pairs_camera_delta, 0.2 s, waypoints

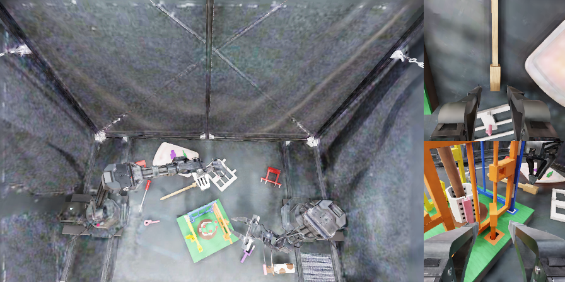R 89 376 1120, -88 -26 39, 42 -81 40, 37. L -64 200 1236, -2 44 90, -40 -83 39, 37. Camera 1249, 3 -44 -90

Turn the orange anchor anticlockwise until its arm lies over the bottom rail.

R: position x=-7 y=-1 z=+0 rotation rx=-0.6 ry=-0.6 rz=-0.1 | L: position x=+1 y=-1 z=-2 rotation rx=+0.1 ry=+0.0 rz=+0.0 grip=+1
